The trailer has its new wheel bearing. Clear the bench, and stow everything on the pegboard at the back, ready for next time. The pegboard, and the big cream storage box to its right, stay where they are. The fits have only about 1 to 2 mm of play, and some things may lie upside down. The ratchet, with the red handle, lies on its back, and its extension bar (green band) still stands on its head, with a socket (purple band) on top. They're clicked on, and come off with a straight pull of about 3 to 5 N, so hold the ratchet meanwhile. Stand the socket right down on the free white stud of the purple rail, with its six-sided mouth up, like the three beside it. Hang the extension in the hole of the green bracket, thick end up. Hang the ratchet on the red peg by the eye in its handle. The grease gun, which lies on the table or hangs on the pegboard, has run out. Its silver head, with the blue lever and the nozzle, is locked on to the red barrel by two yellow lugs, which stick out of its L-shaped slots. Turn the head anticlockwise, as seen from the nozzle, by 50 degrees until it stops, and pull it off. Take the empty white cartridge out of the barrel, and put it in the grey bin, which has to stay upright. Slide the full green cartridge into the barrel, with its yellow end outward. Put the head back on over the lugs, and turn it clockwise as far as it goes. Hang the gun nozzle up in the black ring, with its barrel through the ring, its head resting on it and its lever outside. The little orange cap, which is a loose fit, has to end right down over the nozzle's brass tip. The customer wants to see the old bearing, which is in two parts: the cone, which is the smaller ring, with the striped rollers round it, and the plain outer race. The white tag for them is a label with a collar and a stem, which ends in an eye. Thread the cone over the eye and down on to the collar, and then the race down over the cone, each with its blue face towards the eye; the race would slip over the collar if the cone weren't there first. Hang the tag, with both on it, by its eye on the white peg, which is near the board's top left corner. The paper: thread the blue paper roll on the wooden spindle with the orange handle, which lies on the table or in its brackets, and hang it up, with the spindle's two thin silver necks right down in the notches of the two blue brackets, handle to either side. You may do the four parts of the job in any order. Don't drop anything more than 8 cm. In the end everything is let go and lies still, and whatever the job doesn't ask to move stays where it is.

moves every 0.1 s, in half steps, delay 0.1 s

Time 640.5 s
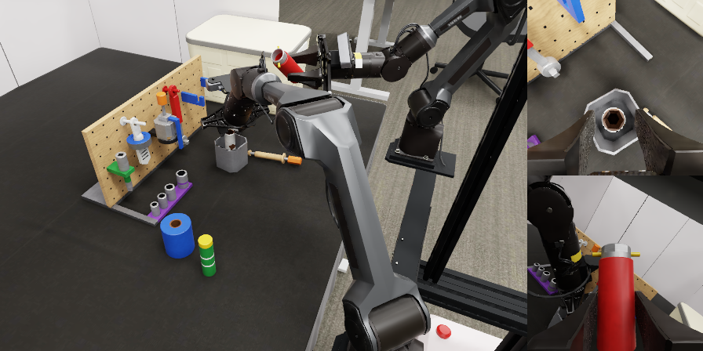C539 R515594460400502497496449586038 L482635457477581553591499541042

L502514501
L502512501
L503492497
L504474493
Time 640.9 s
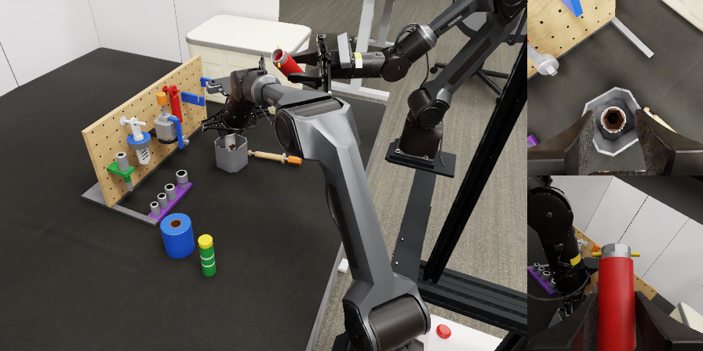C539 R515594460400502497496449586038 L482637457477582552591499541042

L505454470497492497500
L504436450497484495500
L498444408491464490500
L491464372486448487500
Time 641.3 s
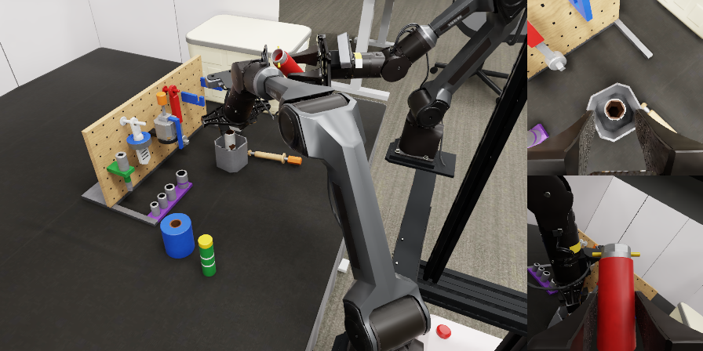C539 R515594460400502497496449586038 L483629451475583550588497548042

L488484342484432485508
L487494328485426487508
L487494320487422491500
L488494318490422494500
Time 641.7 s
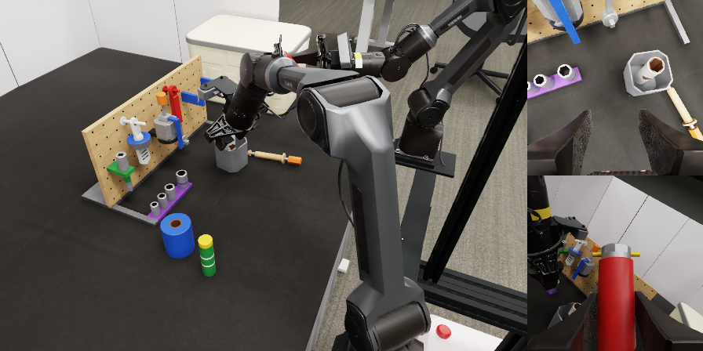C539 R515594460400502497496449586038 L483626426465588531563497578049

L493496319494424499500
L497496320495426503500
L499498321496428509500
L501500321498430511500
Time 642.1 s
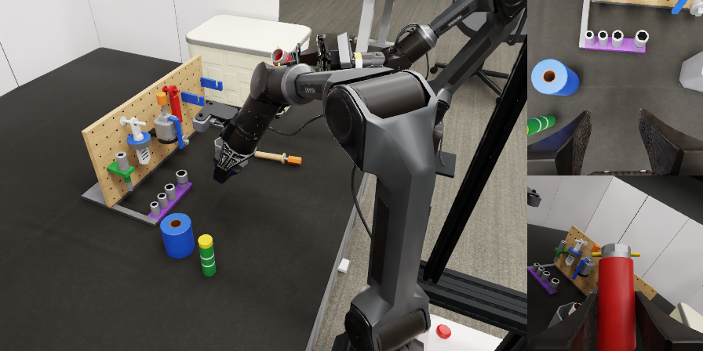C539 R515594460400502497496449586038 L483625398455589513526499596049

L504502338499436513500
L504502355499444513500
L502500392498460511500
L499500422498472509500
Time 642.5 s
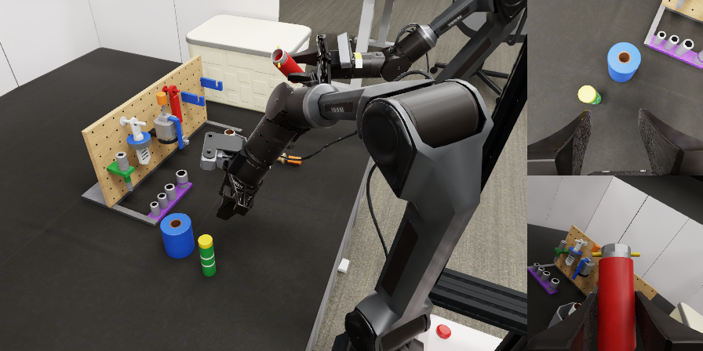C539 R515594460400502497496449586038 L485625375447585499494498600049

L499498453497484505500
L497498472497492503500
L497500478496496501500
L497500480494496501500
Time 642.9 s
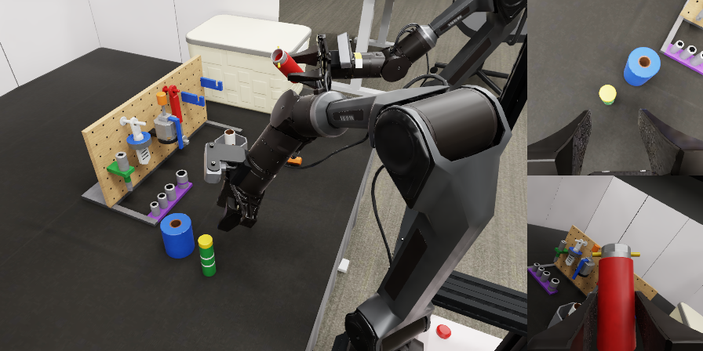C539 R515594460400502497496449586038 L485625373446584498491497600049

L498500482494496501500
L498500482
L498500484
L500500490
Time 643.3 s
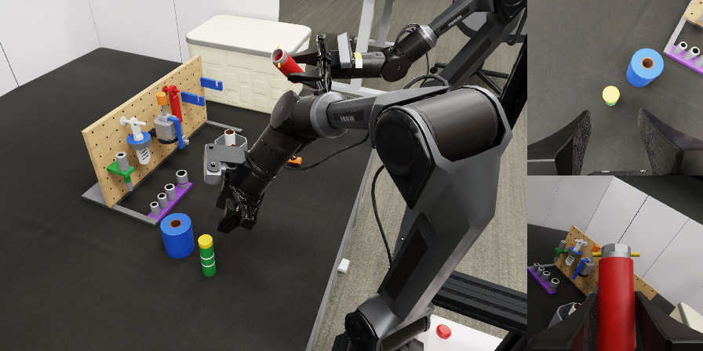C539 R515594460400502497496449586038 L484625371446584496490498599049

L499500494
hold
hold
hold
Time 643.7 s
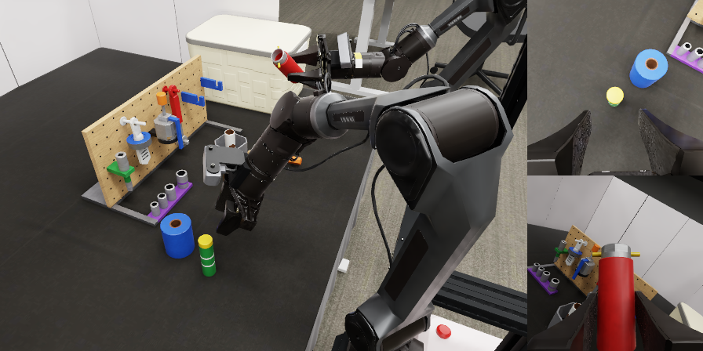C539 R515594460400502497496449586038 L484625370446584495489499599049

hold
L494514501
L487530505500502498500
L475550506
L465566509
L465566509
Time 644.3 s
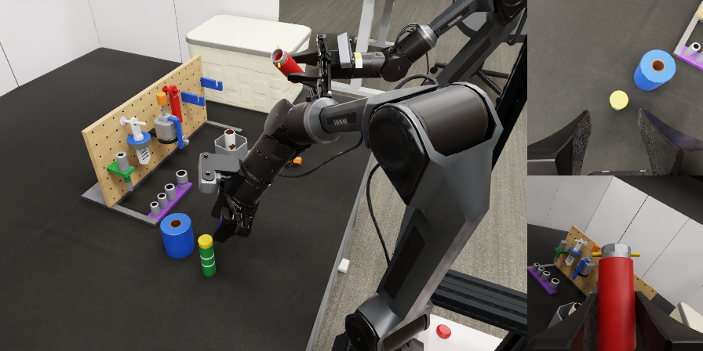C539 R515594460400502497496449586038 L481631369446584493488501599049

L467560508
L477544508
L483532508
L492518508
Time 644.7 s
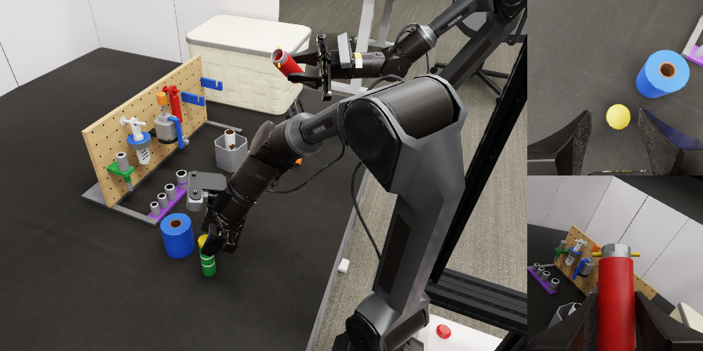C539 R515594460400502497496449586038 L476638369446584494489500599049

L498512509
L501506506502502500481
L500502502502500500481
L501502504502500500460
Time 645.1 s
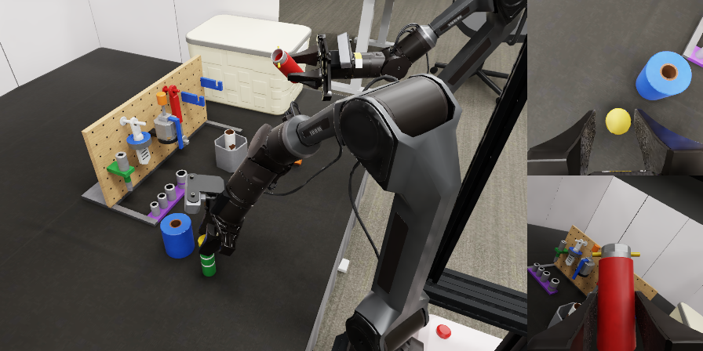C539 R515594460400502497496449586038 L476639369446584494489500599028

L501502506502500500469
L501502506502500500475
L501502506502502500475
L501502506502502500475
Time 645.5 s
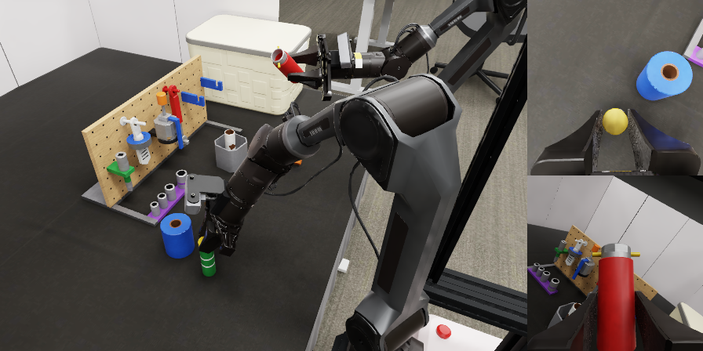C539 R515594460400502497496449586038 L476639369446584494489500599025

R493510487504492499490 L499488506
R483520473509486496490 L499474506
R474544445512470491490 L506448523513498495490
R467562426513458486490 L510426541522494490490
R473562422509454487490 L521410577540490480490
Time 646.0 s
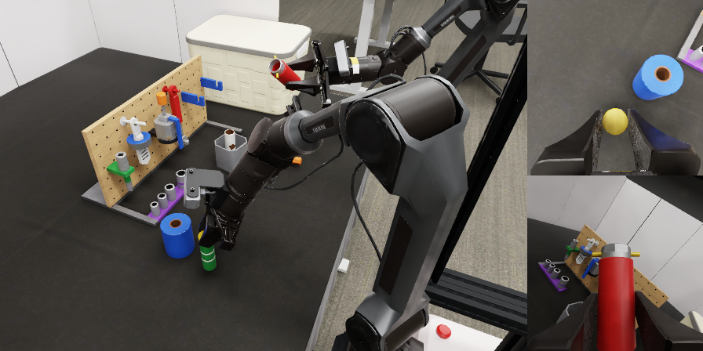C539 R513601452402508484482444581038 L476632372447585498487494599025

R480558427505456488490 L534402605553490473490
R489542447502468491490 L544392621562496468490
R494528467501478494490 L551386625564500468490
R494512485499488496490 L554376621565508470490
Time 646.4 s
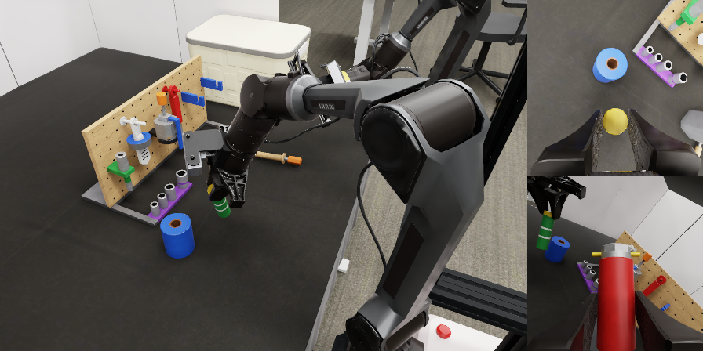C539 R511609442408514464463443573038 L482616389461589523478467592025

R495504495 L555368614563512472490
R494502501 L556364602558516477490
R493502504 L553364590555516482490
R493502504 L546390571544514487490
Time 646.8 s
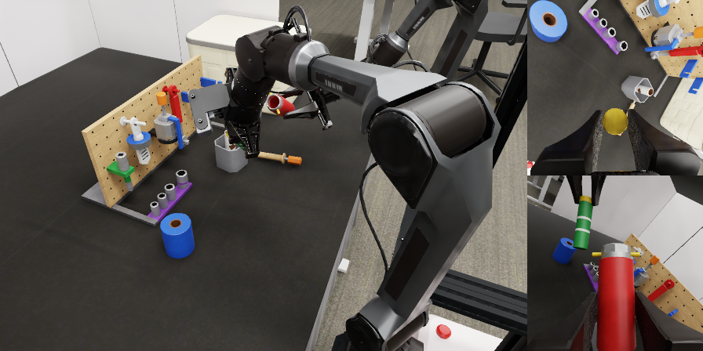C539 R512609441409514461460443572038 L491596407475582552476443578025

R495502503 L541412558537514491490
R497502503 L531452544524510496490
R498500500 L524478539514506499490
L516488533511504502490
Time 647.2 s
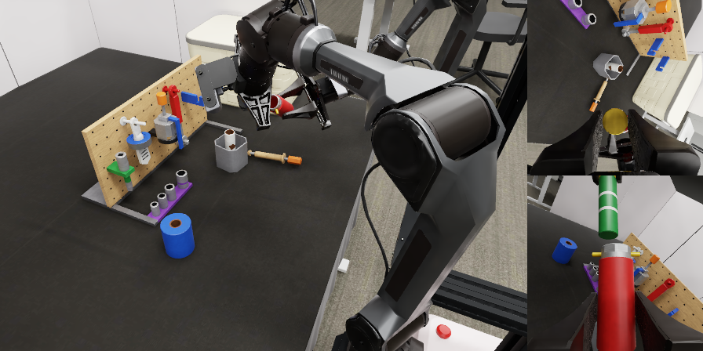C539 R511610441409514461460444573038 L496588413482576563476435572025

L510492531509502502490
L502494524507500502490
L500494518507500502490
L498492515505500503490
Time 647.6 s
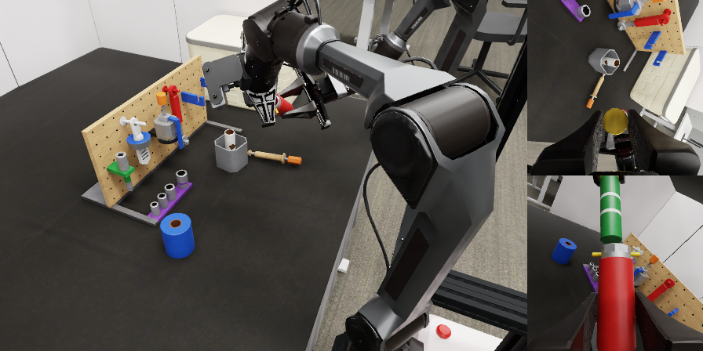C539 R511609441409514461461444573038 L497588415482574564476433571025

L497492513
L499492513
L499492513
L498492511
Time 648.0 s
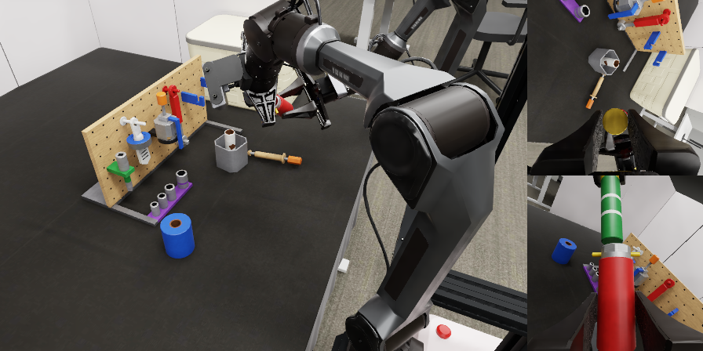C539 R511609441409514461461444573038 L497588416482574565477433570025

L498492509
L499494504
L499496502
hold
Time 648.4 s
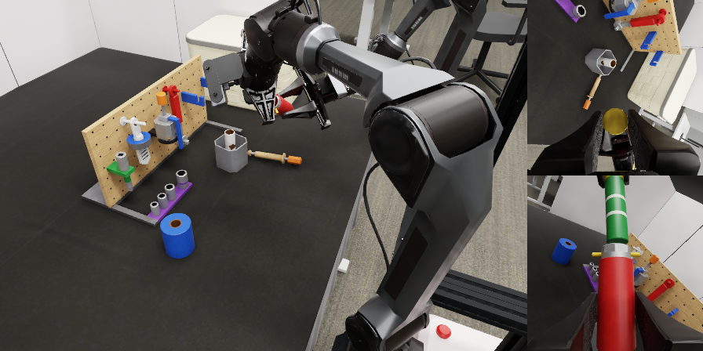C539 R511609441409514461461444573038 L497587417481573566477432570025

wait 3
L502500501
L502500501498502500490
L507502504496502499490
L510502506494504499490
L511506502492504500490
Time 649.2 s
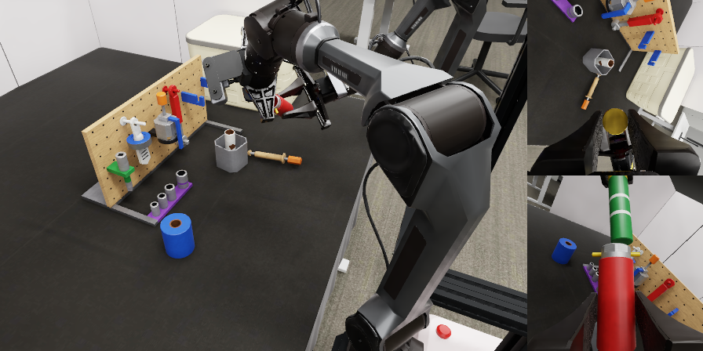C539 R511610441409514462460444573038 L497586418482573566478432570025

L510510498492502500490
L507508494494502499490
L505508495494502499490
L503506495
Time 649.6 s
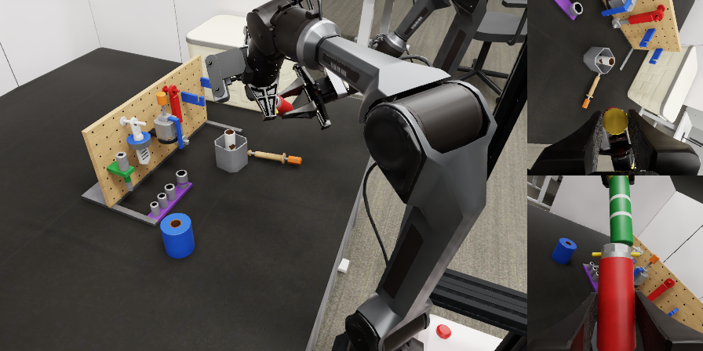C539 R511610441409514462460444573038 L498587419482574565478433571025

L503506495
L503506495
L501504498
hold
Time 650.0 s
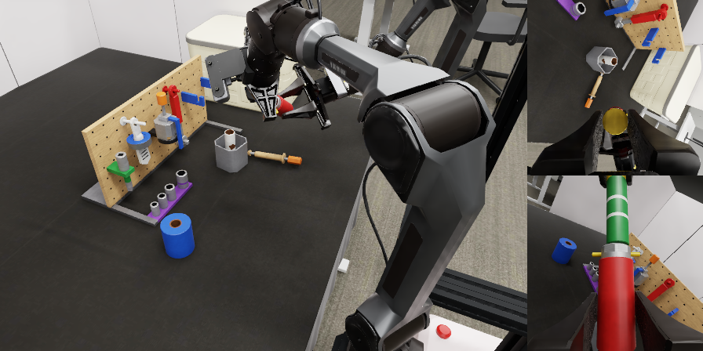C539 R511610441409514462460444573038 L498587418483575564479434572025

hold
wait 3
L502500501500498502490
L503502503
L503506505499498502490
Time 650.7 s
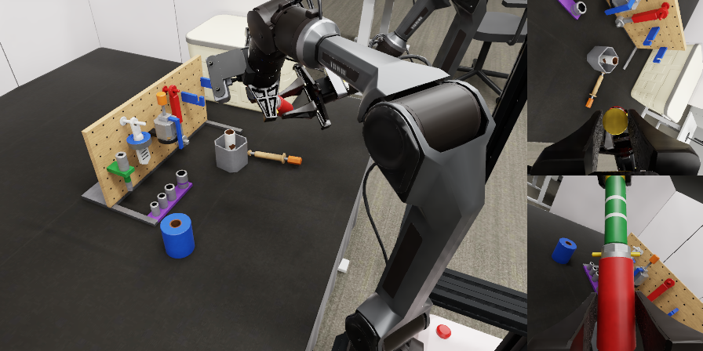C539 R511610442409515462460444573038 L499588418483576563479435573025

L502508510
L502506510
L505508511
L506510515
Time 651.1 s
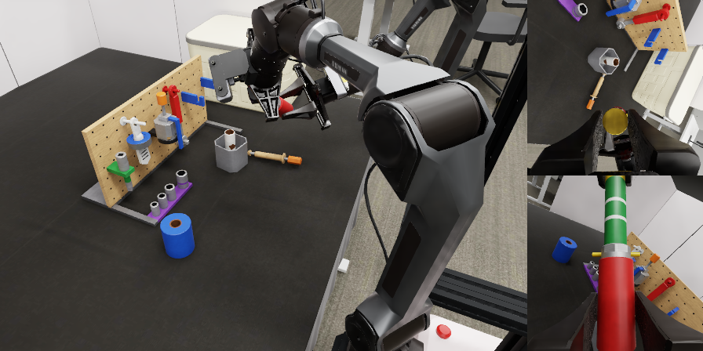C539 R511610442409515462460444573038 L499589419481576562479435573025

L505510511
L504508509
L504506507
L504506507
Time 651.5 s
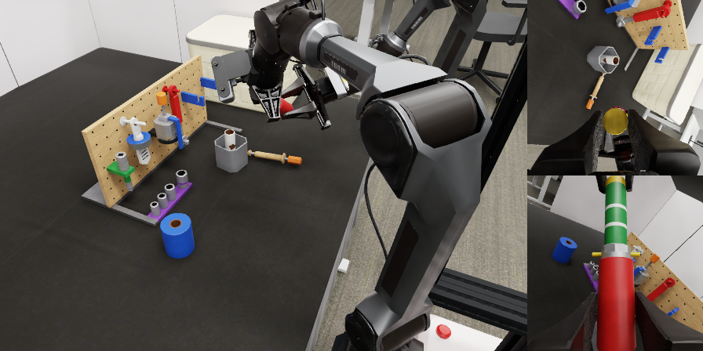C539 R511610442409515462460444573038 L500589420481576562479435573025

L501504506
L501504504
L500504502
hold
hold
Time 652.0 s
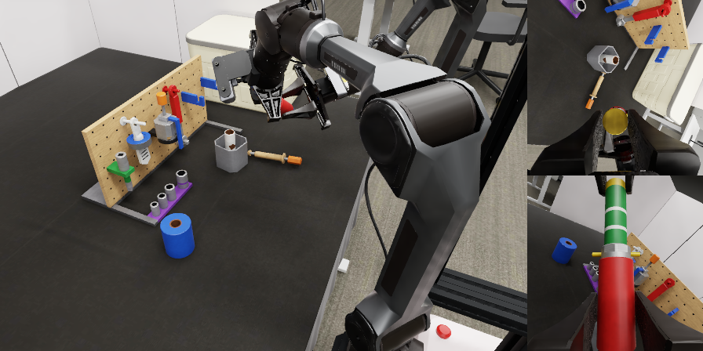C539 R511610441409515462460444573038 L500590421481576562479435573025

hold
hold
hold
hold
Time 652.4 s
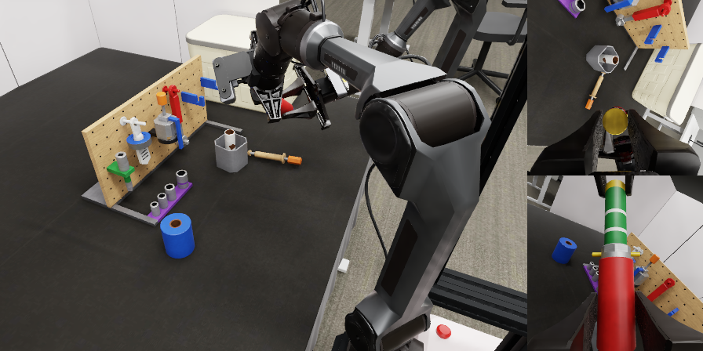C539 R511610441409515462460444573038 L500590421481576562479435573025

hold
L501504504
L504506507
L508514517500498500490
L512520524
L514524532
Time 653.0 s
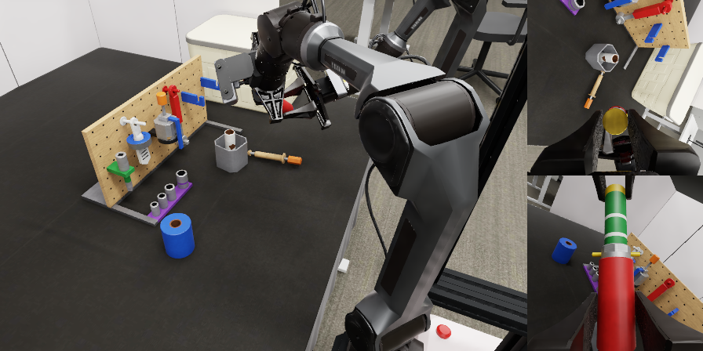C539 R511610441409514461460444573038 L502593424481576562478435573025

L514526534
L514526532
L514524532
L512520526
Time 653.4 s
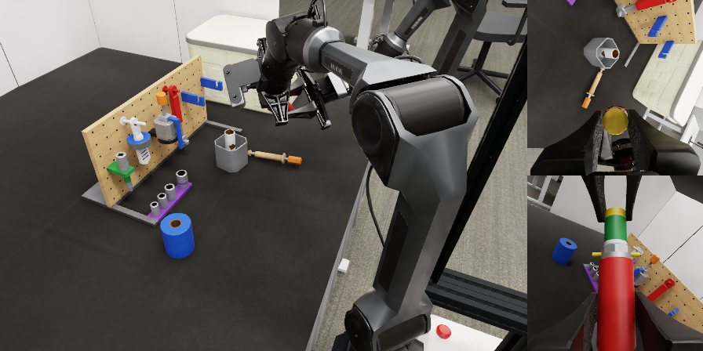C539 R511610441409514461460444572038 L504597428481576562478435573025

L510518522
L506512517
L505508511
L501502506500500502517
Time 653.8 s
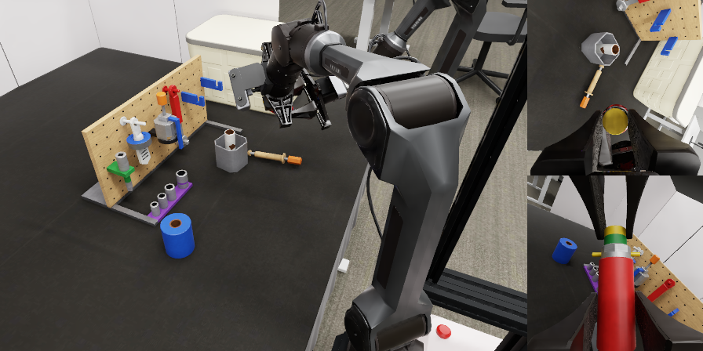C539 R511610441409514461460444572038 L505599431481576562478435573025

L501500504500500502517
L500500502500500502514
hold
hold
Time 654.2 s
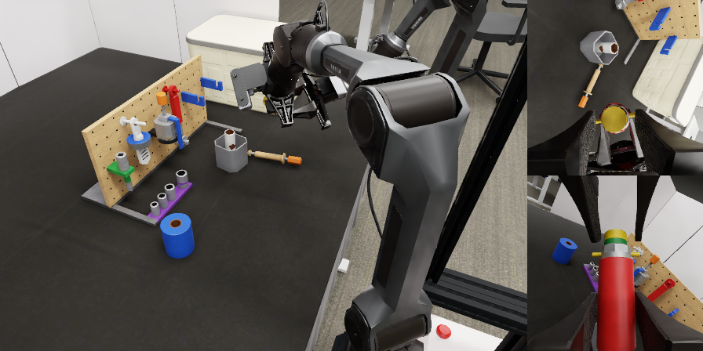C539 R511610441409515461460444572038 L506599432481576563478434572041

hold
hold
L501492494
L501484487
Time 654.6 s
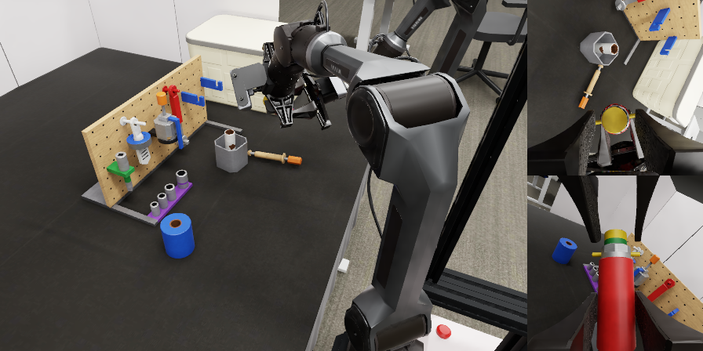C539 R511610441409514461460444572038 L506599432480576562479434572041

L504470474
L507456463
L507458461
L506466466
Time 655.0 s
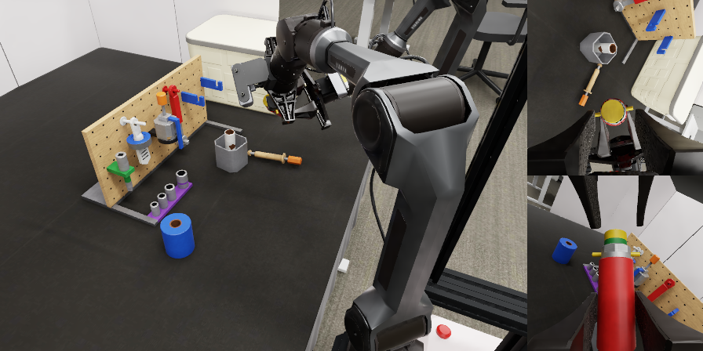C539 R511610441409514461460444572038 L507594428480575563479434572041

R499514513501506494490 L503478479
R498526525503510489490 L501488485
R501548547506518476490 L494500508501506506500
R506568566510522467490 L490510525505514511500
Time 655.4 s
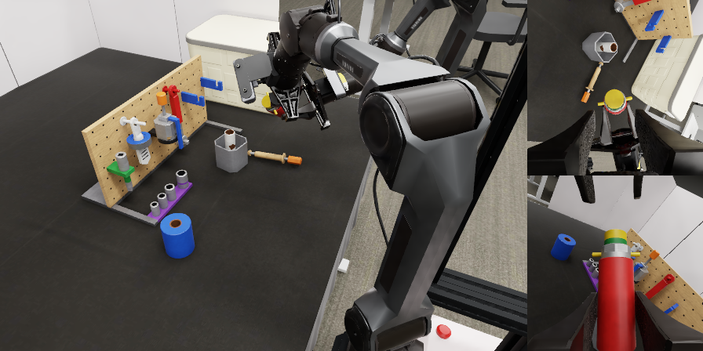C539 R510613444408520466461445573038 L508593427481575563480434572041

R511570569508524465490 L478528563513528528500
R515560562507522469490 L467546592518538539500
R515540544505514478490 L454554606525536552528
R513528530504510484490 L443552605529530559528
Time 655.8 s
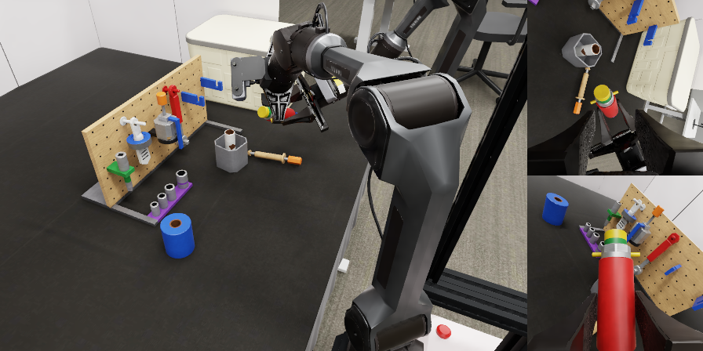C539 R512624456410539480461449577038 L503601442479564574511426566062

R510512514502504493490 L426538586529516567514
R505504505 L412530571528504573500
R504500501 L414516546521494567500
R504500501 L429508521509490555500
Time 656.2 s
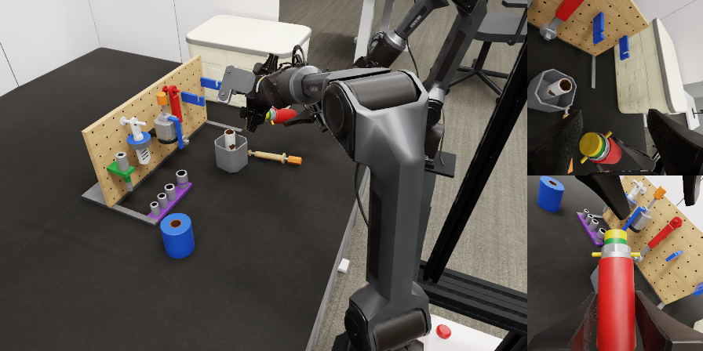C539 R512625457411541481461450577038 L493608453466544583539426555069

R504500499 L417510508503480555500
R504500499 L406514494496470561500
R504500499 L400520485490466568500
L405524474479462567500
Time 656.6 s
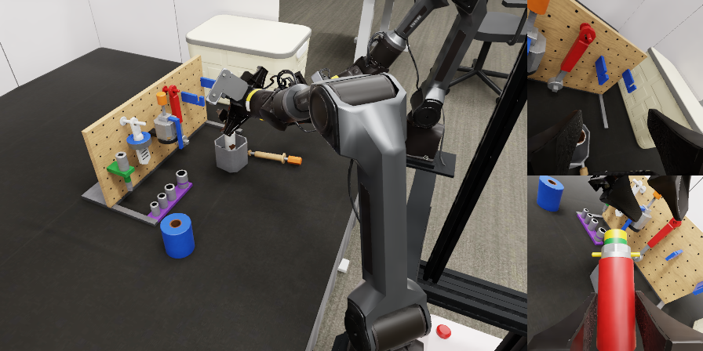C539 R513625457411541481461450577038 L479612453444530577553441561069

L409524465472458562500
L420524460464458556500
L427524456459458551500
L442524457459462543500
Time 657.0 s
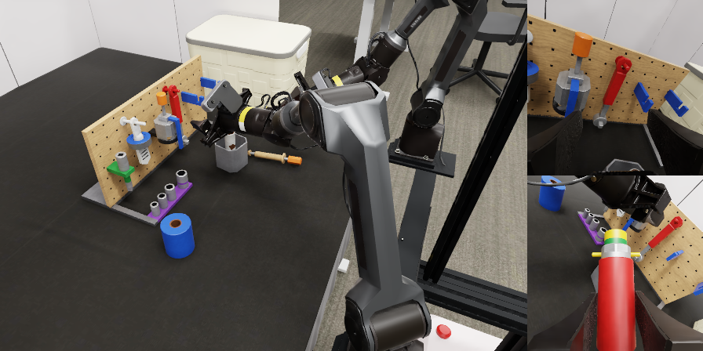C539 R513625457411541481460449577038 L465618447421520558552473581069

L455522458461466534500
L470514468471474524500
L483508480481484515500
L492500492491492506500
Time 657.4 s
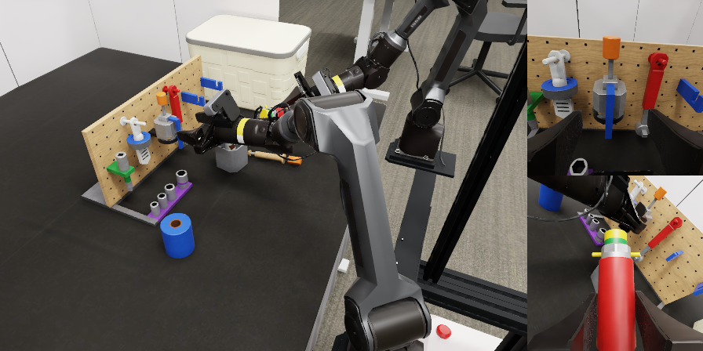C539 R513625457411541481460449577038 L459622441410515542542497591069

L495496497
L496494501
L498494500
L498494500
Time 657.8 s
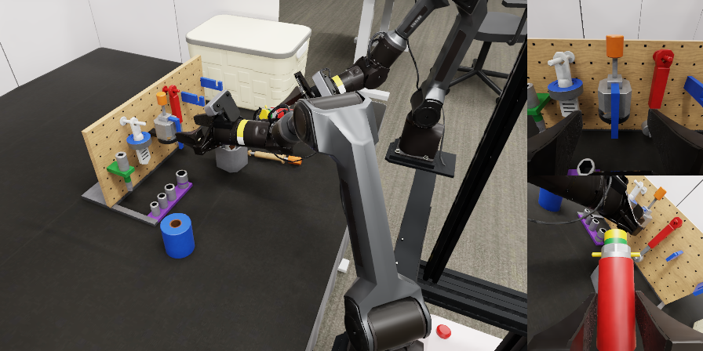C539 R513625457411541481460449577038 L459622440410515541541499591069

L498494500
L498496500
hold
hold
hold
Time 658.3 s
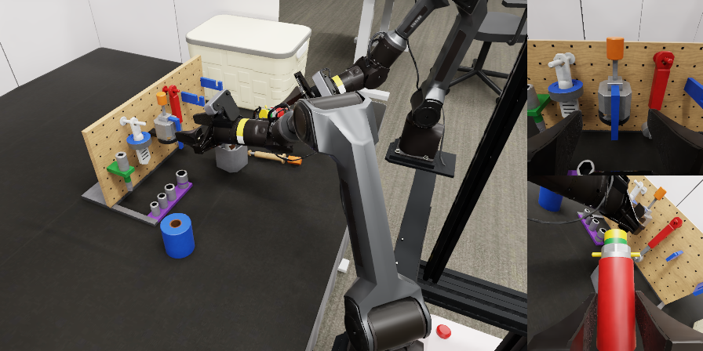C539 R513625457411541481460449577038 L458622441410515540540499591069

hold
L483502504
L467504506498500500500
L444510516
L429516521
L430518523
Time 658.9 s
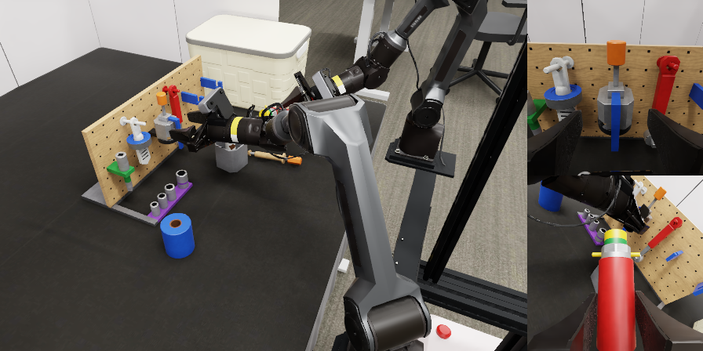C539 R513625457411541481460449577038 L452622443409514539539499592069

L439520521498502499500
L459516516
L472512513
L486508510
